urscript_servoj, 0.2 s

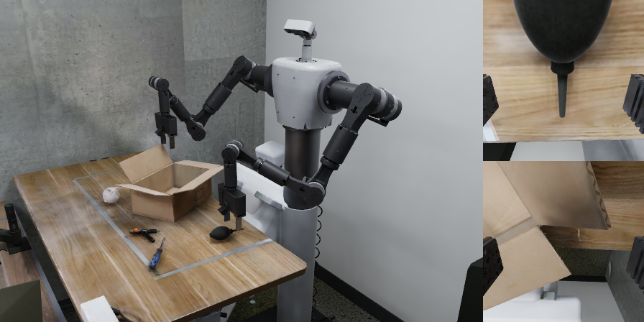R joints -57 71 96 -110 22 145 0, 472 -420 219, -3 0 -100, 4 -100 0, 80. L joints -114 -101 135 -92 -12 117 -48, 483 163 59, -4 0 -100, -4 -100 1, 80. Camera 1328 1480 881, -52 -78 -34, -83 56 0
servoj([-0.9889, 1.2346, 1.6774, -1.9171, 0.3826, 2.5377, -0.0035]) # right
rq_move(0) # right
servoj([-1.9835, -1.7601, 2.3516, -1.5998, -0.2149, 2.0440, -0.8430]) # left
rq_move(0) # left

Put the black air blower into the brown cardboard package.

servoj([-0.9932, 1.2379, 1.6764, -1.9243, 0.3822, 2.5402, 0.0002]) # right
servoj([-1.9833, -1.7187, 2.3981, -1.6043, -0.2618, 2.0133, -0.8894]) # left
rq_move(19) # left
